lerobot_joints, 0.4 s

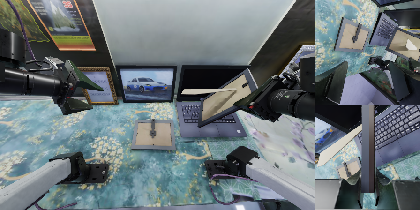R joints 27 35 66 -73 22 55, 150 -277 276, 78 -3 -62, -39 -80 -46, 14. L joints 7 53 69 -71 35 -37, 185 216 280, 53 -51 -68, 32 -62 72, 80. Camera -72 11 555, 63 -3 -78, -3 -100 1
{"right_j1.pos": 26.9, "right_j2.pos": 35.3, "right_j3.pos": 65.8, "right_j4.pos": -73.1, "right_j5.pos": 22.3, "right_j6.pos": 54.7, "right_grip.pos": 17, "left_j1.pos": 6.7, "left_j2.pos": 53.3, "left_j3.pos": 69.1, "left_j4.pos": -71.3, "left_j5.pos": 34.8, "left_j6.pos": -37.2, "left_grip.pos": 92}

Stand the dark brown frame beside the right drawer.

{"right_j1.pos": 19.2, "right_j2.pos": 39.9, "right_j3.pos": 66.7, "right_j4.pos": -77.1, "right_j5.pos": 37.4, "right_j6.pos": 46.7, "right_grip.pos": 0, "left_j1.pos": 6.6, "left_j2.pos": 54.4, "left_j3.pos": 68.9, "left_j4.pos": -73.6, "left_j5.pos": 34.3, "left_j6.pos": -35.5, "left_grip.pos": 92}
